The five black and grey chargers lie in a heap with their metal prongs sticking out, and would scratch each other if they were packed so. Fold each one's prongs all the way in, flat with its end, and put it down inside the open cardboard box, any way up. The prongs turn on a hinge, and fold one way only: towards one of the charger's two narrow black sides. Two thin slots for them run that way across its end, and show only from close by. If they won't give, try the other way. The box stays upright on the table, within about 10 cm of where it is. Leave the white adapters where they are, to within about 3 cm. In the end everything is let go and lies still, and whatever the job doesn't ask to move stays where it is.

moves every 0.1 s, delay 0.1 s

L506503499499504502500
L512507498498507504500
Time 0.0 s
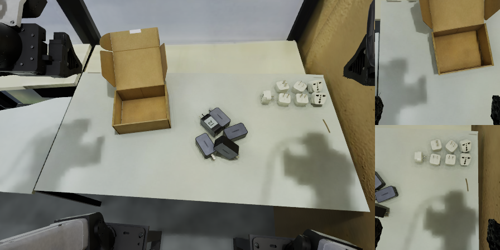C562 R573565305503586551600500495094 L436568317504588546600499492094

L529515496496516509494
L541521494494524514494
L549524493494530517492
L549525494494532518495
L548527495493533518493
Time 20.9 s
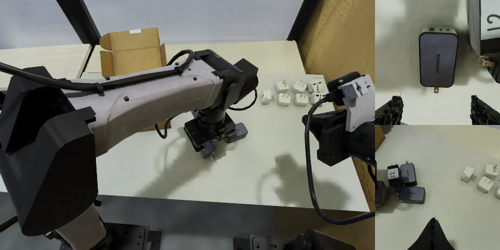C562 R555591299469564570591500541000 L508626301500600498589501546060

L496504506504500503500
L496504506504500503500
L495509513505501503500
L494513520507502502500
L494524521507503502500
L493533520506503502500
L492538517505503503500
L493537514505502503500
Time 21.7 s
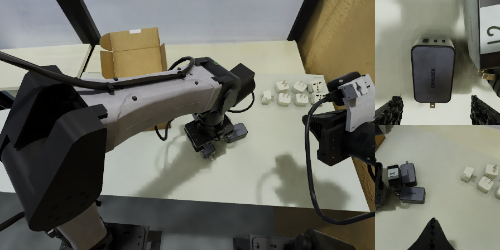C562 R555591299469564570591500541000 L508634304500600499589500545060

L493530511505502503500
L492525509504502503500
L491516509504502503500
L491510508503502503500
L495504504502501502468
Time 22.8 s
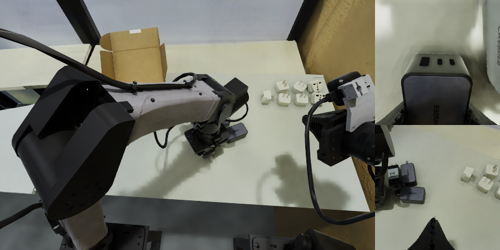C562 R555591299468564570591499542000 L506641302498600498590503544040

R461511503497468507500 L495428499500494496490
R448513502499459511500 L497423508497481486490
R440511500503453514500 L493428514493468479490
R436510500508453519500 L483450519487461478490
R433506500513453523500 L480466520484460480490
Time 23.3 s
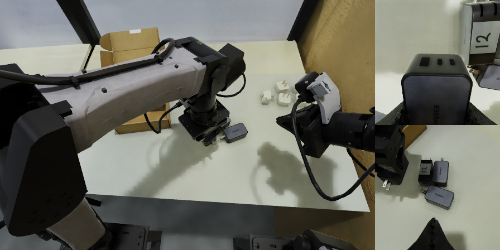C562 R541599302436563544565513575000 L505620308514599495576492565040

R431507502517459525500 L483481518482463483490
R431507507519465526500 L486487517481466484490
R435509509518474523500 L492488513484474487490
R440513512514481519500 L496490509487481489490
R454509511510490514500 L502492504491489493490
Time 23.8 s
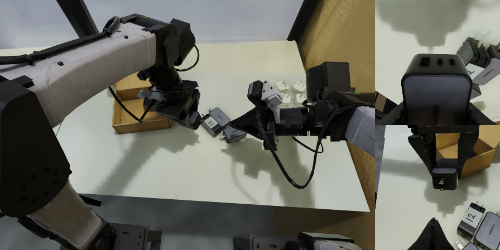C562 R516607305411541518525511596000 L497617315534593486542498591040

R467504510506495511500 L503492501495494495490
R481498506504498508500 L503492501497497497490
R489498501501498506500 L501493502498498497490
R492501495499497505500 L501493502499498498490
R493504491497497504500 L500494502499498498490
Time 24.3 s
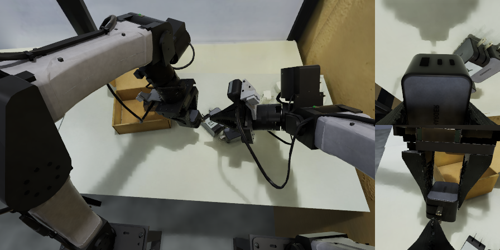C562 R510606310408534520523504597000 L498617314537592484539500592040

R493506490496496504500 L500494503
R493506489496496504500 L500494503
R493506488496496503500 L500494503
R493506488496496503500 L500494503
R493506488496496503500 L500494503
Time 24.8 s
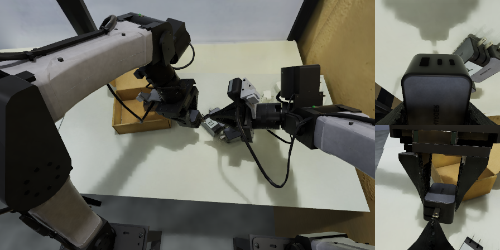C562 R510606310408533521523504597000 L498617314537592484539500592040

R493505488496496503500 L500495502
R493505488497496503500 L499497501
R494505488496496503500
R494505488496496503500
R494506488496496503500
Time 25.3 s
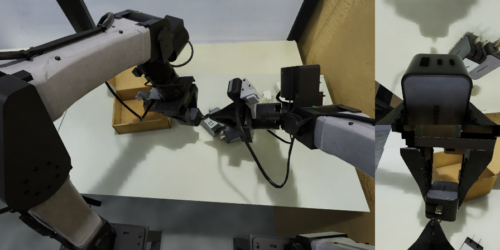C562 R510606310408533520523504597000 L498616315538591484538501593040

R494506488496496503500
R494506488496496503500
R493506488496496503500
R494505488496496503500
R494506489497497503500
R495506490497497503500
R496505490497497503500
R496504492497497502500
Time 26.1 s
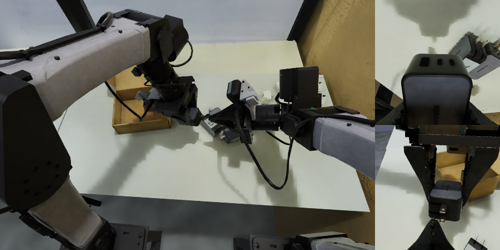C562 R509607309407533519522505597000 L498615315538591484538500593040

R496504492497497502500
R496504492497498502500
R496504492497498502500
R496504492497498502500
R497503495498499501500 L501500501
R497503498499500500500 L502499501500500499490
R497503501500501499500 L503499502
R498502504500502498500 L503499501501500498490
R498502507501503497500 L503500501
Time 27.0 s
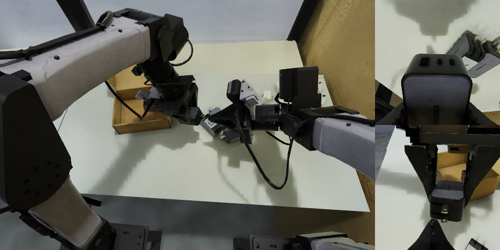C562 R509607309408533519522506597000 L499615315539591484538500593040

R499502509501504497500 L504500502501500498490
R499500509502504497500 L504500502
R499500511502505497500 L503500502
R499501512502505496500 L503500502
R498501511502505496500 L503500502
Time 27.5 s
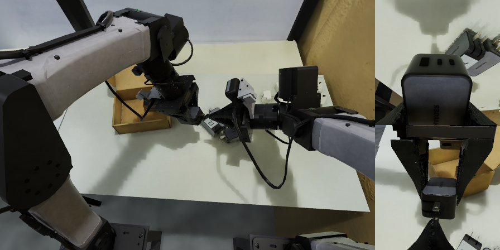C562 R509608312410536524527505596000 L499615315540590484537500593040

R498502512502506495500 L503500503
R498501513502507495500 L503500503
R498500513502506496500 L503500503
R496500512502506496500 L503500503
R493499511502505496500 L503500503
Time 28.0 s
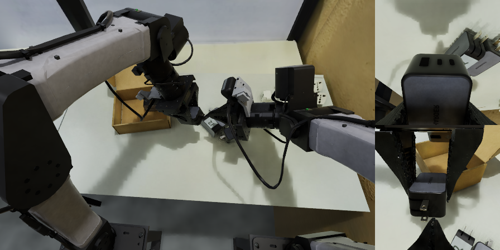C562 R509610314414541529533504594000 L499615315540590484537500593040

R493499509502504497500 L502500503
R493498507503503498500 L502500503
R493497505503502499500 L502500502
R491497503502500499500 L502500502
R492498501 L502500502
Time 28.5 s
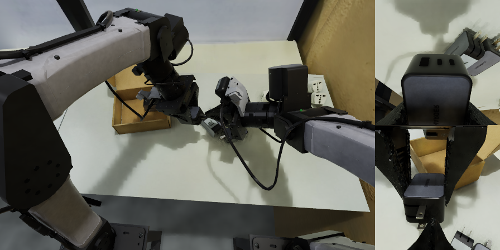C562 R507611315415544530535503594000 L499615315540590484537500593040

R493498499501499500500 L502500502
R494498497500498500500 L502500502
R493498494500496501500 L502500502
R493499492499495501500 L502500502
R493499490499495502500 L502500502
R492500489498494501500
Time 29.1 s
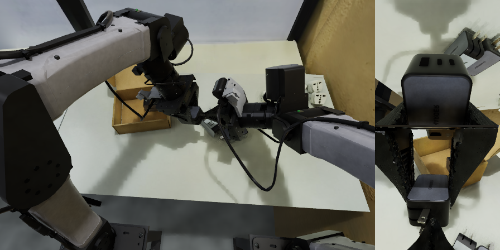C562 R506611314415544530534502594000 L499615315540590484537500593040

R491501488498494501500
R490501487497494501500
R489502486497494501500
R490502487497494501500
R491501488497494501500
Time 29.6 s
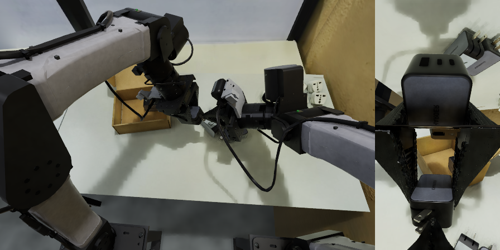C562 R505611314415545528533502594000 L499615315540590484537500593040

R492501489497495501500
R492501489497495501500
R492501489498495501500
R492501489498495502500
R492501489498495502500
R492501489497495502500
R492501489497495502500
R492501489498495501500
R492501489497495501500
R492501489497495502500
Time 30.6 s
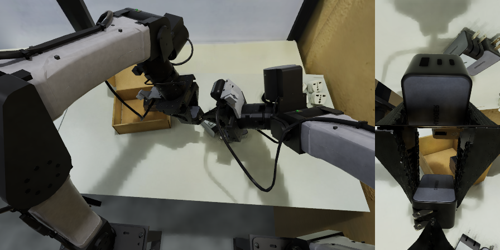C562 R505611313415545528532502595000 L499615316540590484537499593040

R492501489497495502500
R492500490498495502500
R492501490498495502500 L499501498
R493501490498495501500 L499501498
R493501490498496501500 L498501498
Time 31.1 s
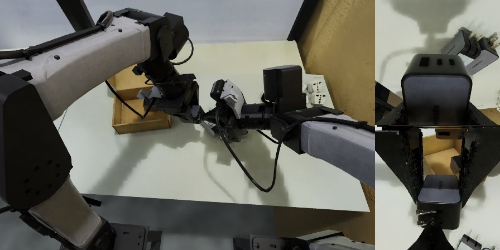C562 R505611313415545527532503595000 L500615316541590485537498593040

R493501491498496501500 L498501497
R493500491498496501500 L498501497
R494500492498496501500 L499501496
R494500492498496501500 L498501496
R494500493498496502500 L498501496
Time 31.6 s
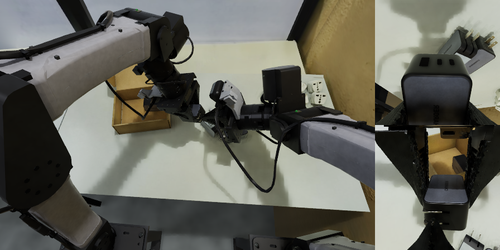C562 R505612312415545526531504595000 L500615317542590487537497593040

R494499493499496502500 L497501496
R494499494499497501500 L498501495
R495500494499497501500 L498501495
R495500494499497501500 L498501495
R494499497500498500500 L497501495
R493499500502499499500 L497501495
R493498503503500498500 L497501495
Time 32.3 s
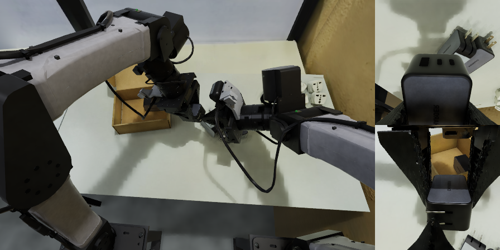C562 R504612312415545526531504595000 L500615317542590487537496593040

R493498507505502498500 L498501495
R493497509506503497500 L498501495
R494496510506503497500 L499500494
R492496508506502498500 L499500494
R490496506506501498500 L501500493
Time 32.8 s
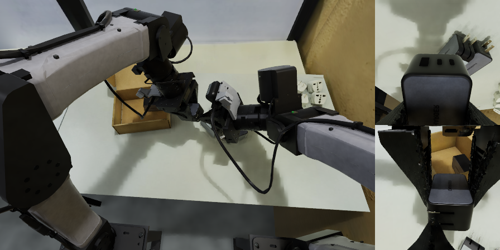C562 R503612313416547528532501595000 L499615318540591488536496593040

R488495505506501498500 L501499493
R489495504505500499500 L502499492497502498490
R500500500500500500500 L504498491497502498490
R500500500500500500500 L505498490497502497490
L505498490497502497490
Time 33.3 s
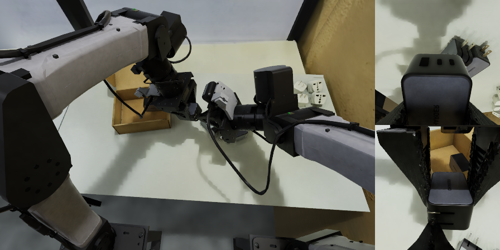C562 R502613313418549529533499594000 L498615319539591489536496593040

R498500499 L505498490497502497490
R505497497 L489500494497499504490
R510494495 L472503499498496511490
R524485489499500500500 L454494507501491515490
R537475484499501499500 L437485514505487519490
R546467479497505497500 L425485522507483522490
R548465475494508495500 L422485526508482523490
R548471471488514493500 L422492526506483523490
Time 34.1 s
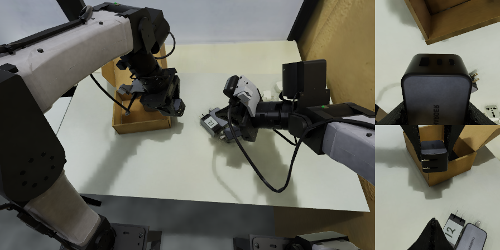C562 R518604312423552537542498591000 L482615325528596495522498597040

R549478469483520491500 L422500525504483523490
R549483469481525490500 L423500531507482522490
R551486471481530489500 L424499536509481521490
R552487472483534490500 L431508533509482520490
R553487474484536492500 L436516529509484518490
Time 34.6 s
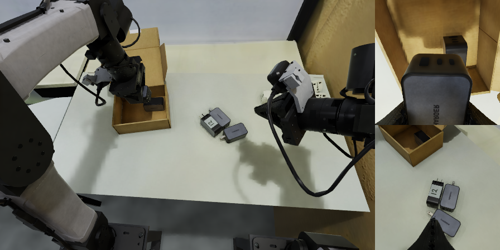C562 R535594306440563549564502577000 L460615335513599506502493600040

R554486475488538494500 L459525518507490514490
R554484477491539495500 L478534508504495511490
R552484478494539497500 L483535503502499509490
R550482479497537498500 L477532504502500509490
R540486484499530499500 L474527507503500508490
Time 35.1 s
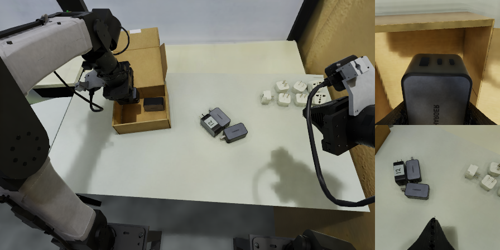C562 R557585299474571566594501535000 L451625340506599513494488599040

R529490487500523499500 L473525507503500508490
R516494491499514500500 L474527506502500509490
R510496494499509500500 L479531504501500509490
R506496496500506499500 L483532501500500509490
R504496497500504499500 L484532499499500509490
